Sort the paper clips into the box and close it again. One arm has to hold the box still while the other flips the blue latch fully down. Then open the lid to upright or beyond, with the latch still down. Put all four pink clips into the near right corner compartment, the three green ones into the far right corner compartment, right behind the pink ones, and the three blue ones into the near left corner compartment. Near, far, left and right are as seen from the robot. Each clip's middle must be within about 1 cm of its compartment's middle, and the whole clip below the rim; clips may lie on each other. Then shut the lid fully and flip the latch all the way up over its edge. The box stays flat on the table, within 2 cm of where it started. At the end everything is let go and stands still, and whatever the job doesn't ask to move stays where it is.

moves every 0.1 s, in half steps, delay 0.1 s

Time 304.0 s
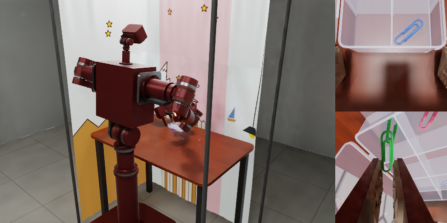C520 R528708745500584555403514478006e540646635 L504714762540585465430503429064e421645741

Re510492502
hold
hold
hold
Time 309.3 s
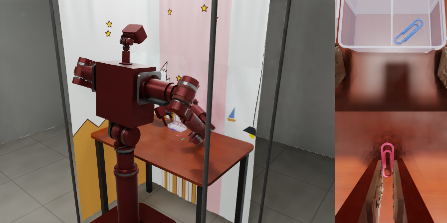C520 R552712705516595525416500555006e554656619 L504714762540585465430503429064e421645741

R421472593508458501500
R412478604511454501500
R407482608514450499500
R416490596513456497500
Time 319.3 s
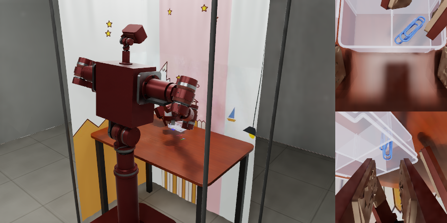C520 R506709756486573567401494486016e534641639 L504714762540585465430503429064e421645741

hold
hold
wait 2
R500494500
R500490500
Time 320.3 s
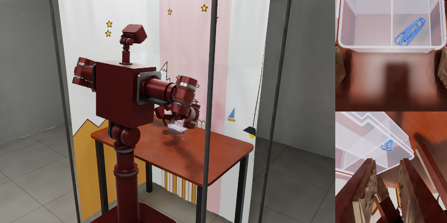C520 R508706751489579560401489496015e538639639 L504714762540585465430503429064e421645741

R534502444466538512500
R539512434463544512500e498498501
R541514430464548509500e493500501
R540516428462552508500
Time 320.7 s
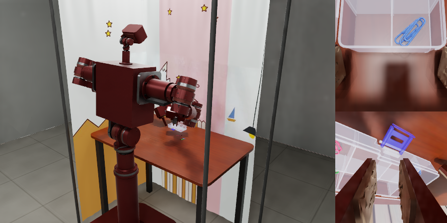C520 R516708737497592540406484531015e539637640 L504714762540585465430503429064e421645741

R539512431464550504500
R536512434467548501500
R529510445473542499500
R526508453479536497500
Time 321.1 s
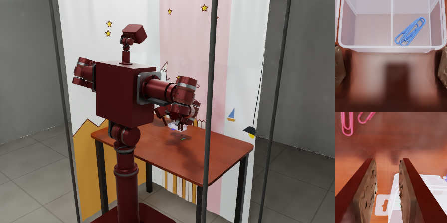C520 R524711723507598516424494565014e536635642 L504714762540585465430503429064e421645741

R517506468486526496500
R509504480490516498500
R504500492497506500500
hold
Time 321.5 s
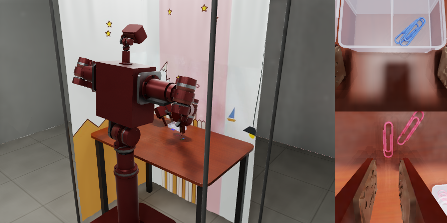C520 R526712718510599508434500575014e535632643 L504714762540585465430503429064e421645741

hold
hold
hold
R501506502
R501512502498502501500
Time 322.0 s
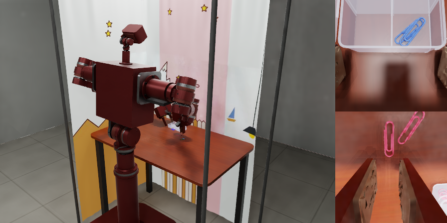C520 R526712719509599508434500575014e535632643 L504714762540585465430503429064e421645741

R500516500
R501518502
R501516502
R500512500
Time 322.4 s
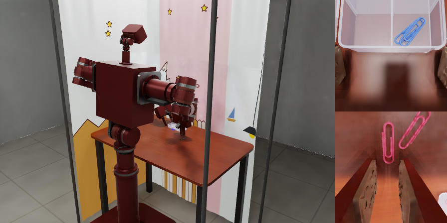C520 R526716719509599508435500576014e534631644 L504714762540585465430503429064e421645741

R500508500
R500506500
R500502500
hold
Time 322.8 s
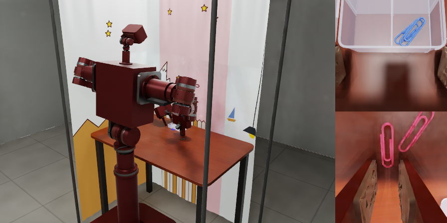C520 R526717719509599508435500576014e533630645 L504714762540585465430503429064e421645741

hold
hold
R500502500500500500495
R500502500500500500495
R500500500499500498495
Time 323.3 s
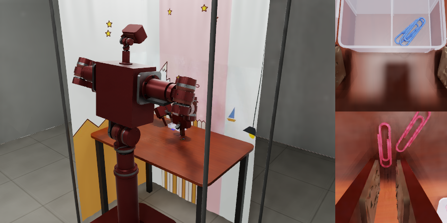C520 R526717719509599508434500576010e533630645 L504714762540585465430503429064e421645741

R500500500499500498495
R500500500500500500495
R500500500500500500495
R500500500500500500495
R500500500500500500507
hold
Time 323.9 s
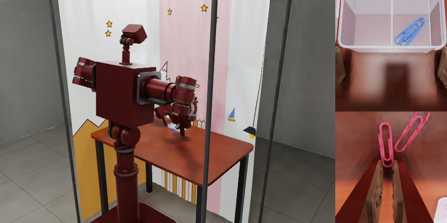C520 R526717719509599508434500575006e533630645 L504714762540585465430503429064e421645741

hold
hold
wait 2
R500494500
R500488500
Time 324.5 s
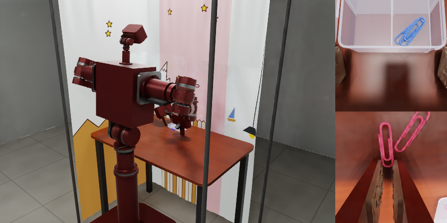C520 R527716719510599508435500576006e534630644 L504714762540585465430503429064e421645741

R499476514506484501500
R496468527512468498500
R495466541520450496500
R492468553526434494500
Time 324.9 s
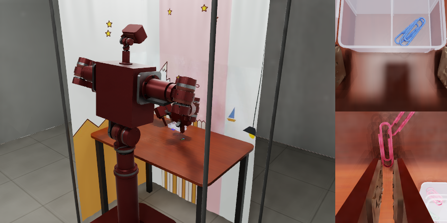C520 R525711724508598518419496558006e539631643 L504714762540585465430503429064e421645741

R494476559531428487500
R493482563533426483500
R493490555529436481500e515530480
R494496546526446481500e505536481
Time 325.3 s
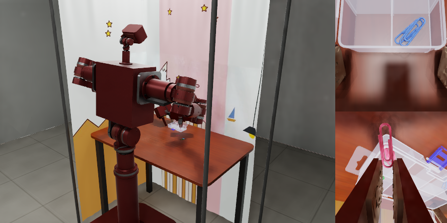C520 R524706737503591542400500507006e546634639 L504714762540585465430503429064e421645741

R494508528517466489500
R500514516509484492500
R499514506505494496500
R498510501
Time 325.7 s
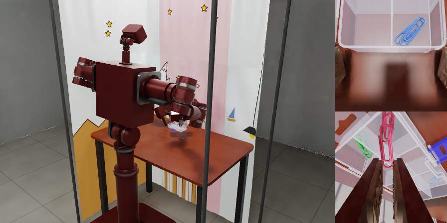C520 R523708741500586550401506490006e546638637 L504714762540585465430503429064e421645741

R500506500e488516495
Re489514496
hold
hold
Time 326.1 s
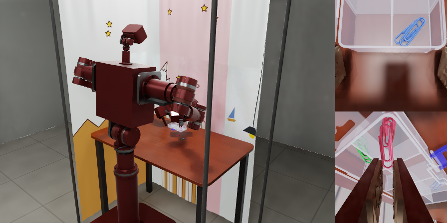C520 R523709741500586550401506490006e545640636 L504714762540585465430503429064e421645741

hold
hold
hold
R500500500500500500514
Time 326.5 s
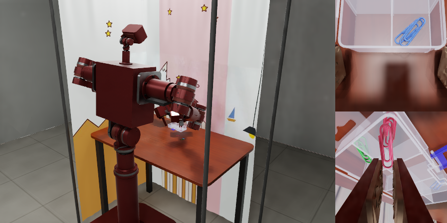C520 R523709741500586550401506490006e545640636 L504714762540585465430503429064e421645741

R500500500500500500508
hold
hold
hold
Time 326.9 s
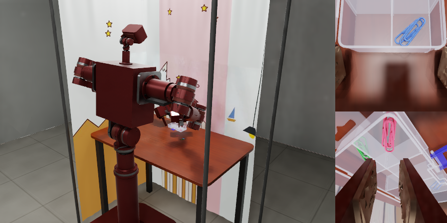C520 R523709741500586550401506490015e545640636 L504714762540585465430503429064e421645741

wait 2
R500494500
R500488500498502501500
R502482490495514507500
R503478482492524512500
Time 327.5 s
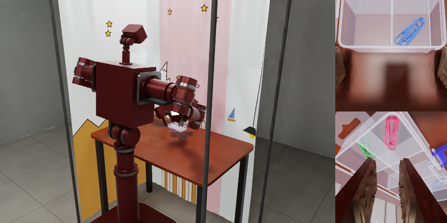C520 R523708740501587549400505493015e545640636 L504714762540585465430503429064e421645741

R507486471487542519500e493508498
R509494461483560524500e485514497
R506504448480576527500
R510510440478586526500
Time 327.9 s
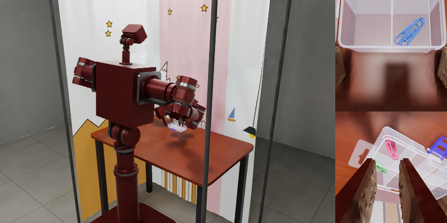C520 R525706732504593537408489539015e543641637 L504714762540585465430503429064e421645741

R513512435477596522500
R514514432477604519500
R511512431480606514500
R512512430481606508500
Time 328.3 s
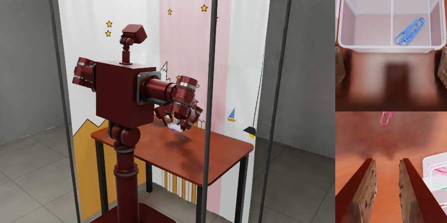C520 R528708717511598515465489593014e539642637 L504714762540585465430503429064e421645741

R511512434483598501500
R510512440485590497500
R509510451489574496500e494494505
R508508460492562494500e498494504
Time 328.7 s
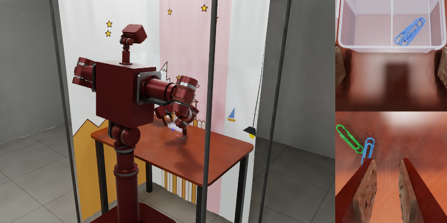C520 R530710706515599497526499597014e534643638 L504714762540585465430503429064e421645741

R508504472494542492500
R504502483496524495500
R502500493499512498500
hold
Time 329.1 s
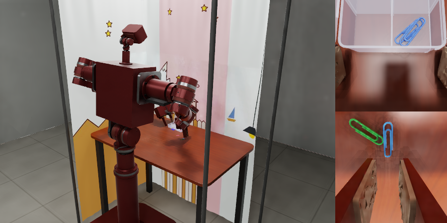C520 R531711701517598490552500586014e534642638 L504714762540585465430503429064e421645741

hold
hold
R500506500
R500512500
R502518499
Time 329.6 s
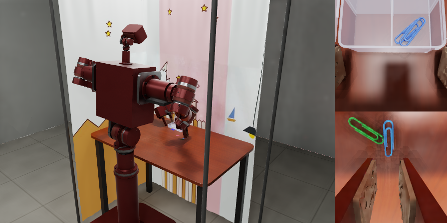C520 R531712701517598489553500585014e534642638 L504714762540585465430503429064e421645741

R502520499
R500518500
R500514500
R500510500
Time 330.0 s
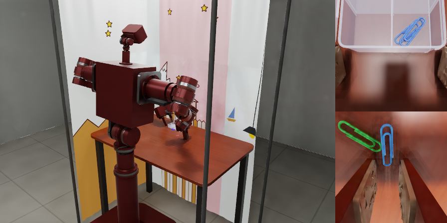C520 R532716700517598489553500585014e533643638 L504714762540585465430503429064e421645741

R500506500
hold
hold
hold
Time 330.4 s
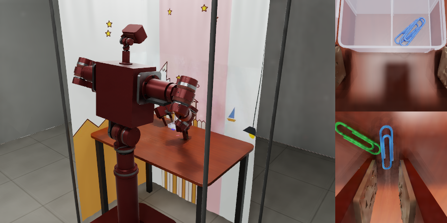C520 R532716700517598489553500585014e533643638 L504714762540585465430503429064e421645741

hold
R500500500502500499495
R500500500502500499495
R499502498500500500495
R500502500500500500495
R500500500500500500495
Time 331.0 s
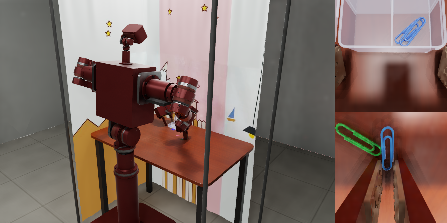C520 R531716700518598490552499585006e533643638 L504714762540585465430503429064e421645741

R500500500500500500495
R500502500500500500495
R500500500500500500507
R500494500
R500488500
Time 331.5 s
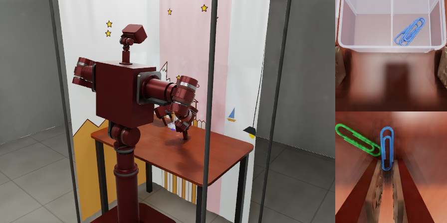C520 R532716700518598490552499585006e534643638 L504714762540585465430503429064e421645741

R495480509504492502500
R491472520508484504500
R486474533512472505500
R482478544517462504500
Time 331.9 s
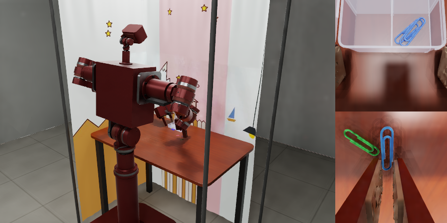C520 R529712704516599497541496591006e536643637 L504714762540585465430503429064e421645741

R473484556523450502500
R466490562526442500500e522502492
R457494567529434494500e521504491
R453492572531428490500
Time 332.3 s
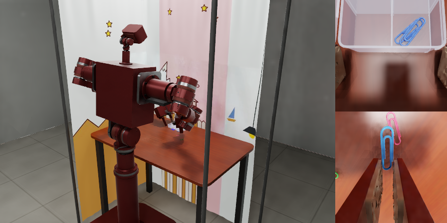C520 R522709718512597522499478598006e540644636 L504714762540585465430503429064e421645741

R448490572533424483500
R443490573536422478500
R448492572534424469500
R454492569535428464500
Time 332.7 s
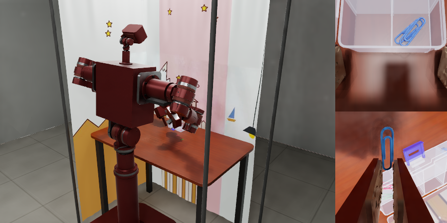C520 R511707732507588548448462577006e542645634 L504714762540585465430503429064e421645741

R462490567534432459500e490508498
R472492567531436456500e487508500
R483494561527444454500
R493492555526450456500
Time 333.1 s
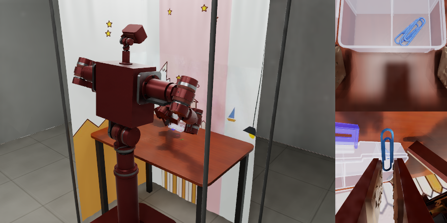C520 R504705747502570571407476526006e540645635 L504714762540585465430503429064e421645741

R503492547518460459500
R506496539515466462500
R504502527511472470500e484508500
R505510519507480476500e483514496
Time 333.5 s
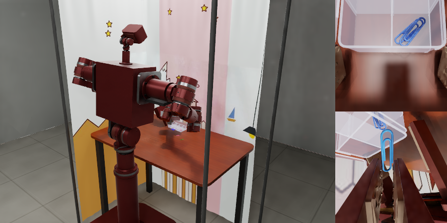C520 R505704756500561579400503498006e538644636 L504714762540585465430503429064e421645741

R500520510503490487500
R500524503502494493500
R499522498
R500516500
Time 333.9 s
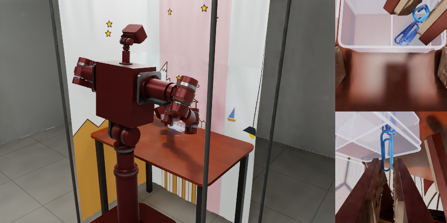C520 R505708757500560580401509493006e536646636 L504714762540585465430503429064e421645741

R500508500
hold
hold
hold
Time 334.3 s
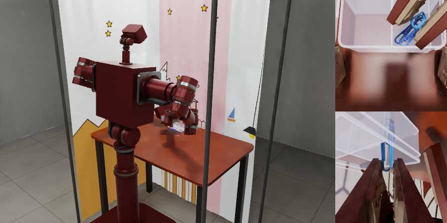C520 R505709757499560580401509493006e535646636 L504714762540585465430503429064e421645741

R500500500500500500514
R500500500500500500508
hold
hold
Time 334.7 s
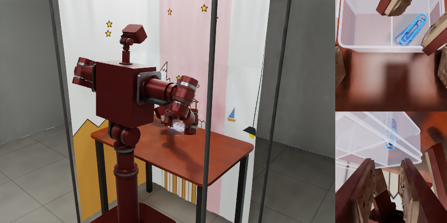C520 R505709757500560580401509493015e535646636 L504714762540585465430503429064e421645741

hold
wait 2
R500494500
R500490500
R505484488494506505500
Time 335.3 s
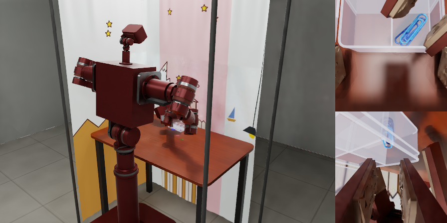C520 R505709757499560580401509492015e536646636 L504714762540585465430503429064e421645741

R509480477489512509500
R518484459483522514500
R521492444478528521500e524510485
R530502429474538524500e518520480
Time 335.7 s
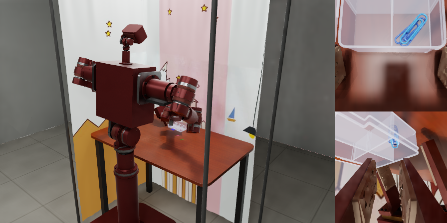C520 R507705750503567574400501504015e540644635 L504714762540585465430503429064e421645741

R532512416468546527500
R533512408466552525500
R535512404467556522500
R536512403468560518500
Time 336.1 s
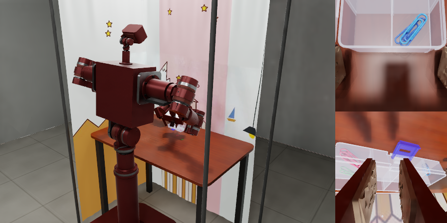C520 R516708730514585550412487546015e542648632 L504714762540585465430503429064e421645741

R535512404470562514500
R530512411474558509500e482516494
R528510417477554503500
R522508430483544501500
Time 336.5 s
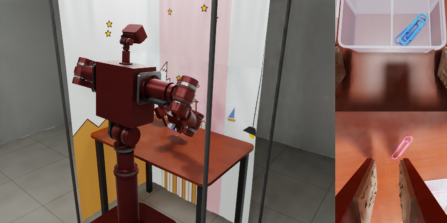C520 R522710712522594527439492579015e541650631 L504714762540585465430503429064e421645741

R520506442486536499500
R514504460489526499500
R507502476494516499500
R502502490497508500500
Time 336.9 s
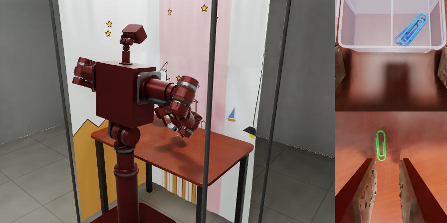C520 R526711701528595511461500592015e539651631 L504714762540585465430503429064e421645741

hold
hold
hold
hold
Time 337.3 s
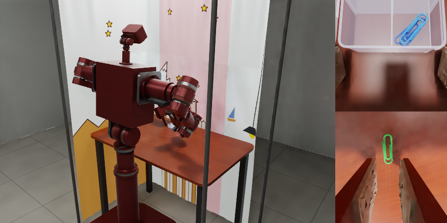C520 R526711701528595511462501592015e538652630 L504714762540585465430503429064e421645741

R502506499502498499500
R503512500
R503516500
R500518500
R500518500
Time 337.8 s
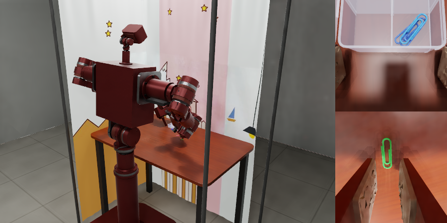C520 R526714701528595511461500592015e538652630 L504714762540585465430503429064e421645741

R500514500
R500510500e510496500
R500506500e513494500
hold
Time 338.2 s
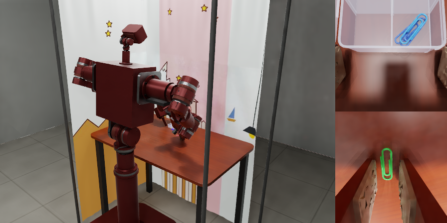C520 R526716701528595511461500592014e538652630 L504714762540585465430503429064e421645741

hold
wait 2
R500500500501500502495
R500500500501500502495
R502502499500500500495
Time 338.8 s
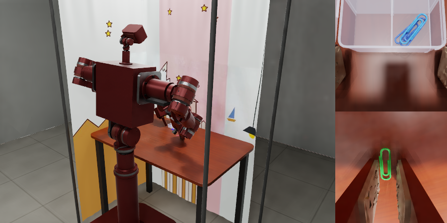C520 R526716701528595512461500592010e539652630 L504714762540585465430503429064e421645741

R500500500500500500495
R500500500500500500495
R500500500500500500495
R500500500500500500495
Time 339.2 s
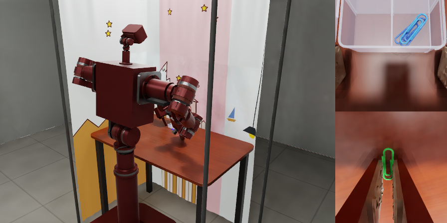C520 R526716701528595512461500592006e539652630 L504714762540585465430503429064e421645741

R500500500500500500507
hold
hold
hold
hold
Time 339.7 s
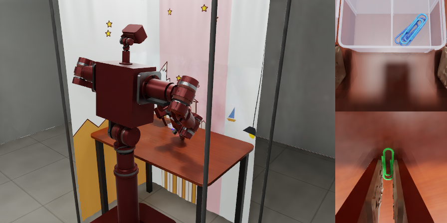C520 R526716701528595512461500592006e540652630 L504714762540585465430503429064e421645741

hold
R501494502
R501488502
R500478513501488504500
R500470526504478507500
R506470545509466511500
R507474559510456512500
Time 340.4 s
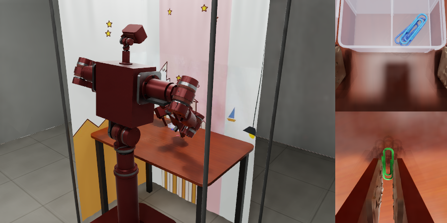C520 R526711706521596518446496584006e544649630 L504714762540585465430503429064e421645741

R512480571515446511500
R515486578517436512500
R519488580522432508500
R519486583527430504500
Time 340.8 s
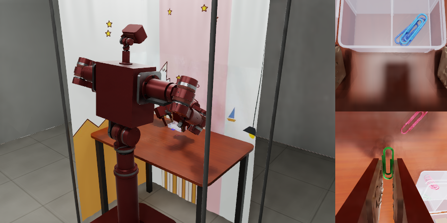C520 R528708723501594535414482548006e551645630 L504714762540585465430503429064e421645741

R513488575527432498500
R507486572529436494500e501494504
R499490558528442493500e491500505
R488492549525450490500
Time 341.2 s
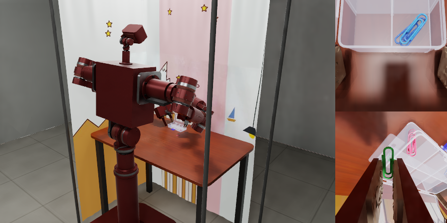C520 R531705738483585549402482497006e554643631 L504714762540585465430503429064e421645741

R488498533520460489500
R491502523515470490500
R495510512509482492500
R495516507505490496500
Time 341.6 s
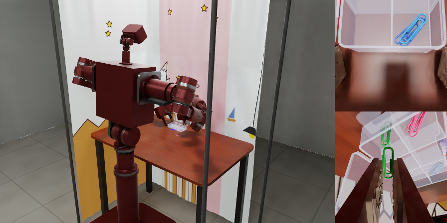C520 R529706743477581554404490474006e552642632 L504714762540585465430503429064e421645741

R497514503
R497510500
R499504498
hold
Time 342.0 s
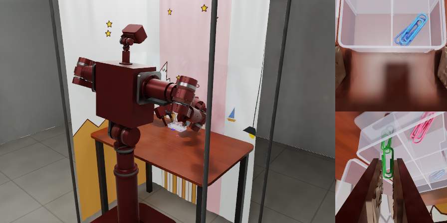C520 R529708743476581554405492471006e550643632 L504714762540585465430503429064e421645741

hold
hold
R500500500500500500514
R500500500500500500508
hold
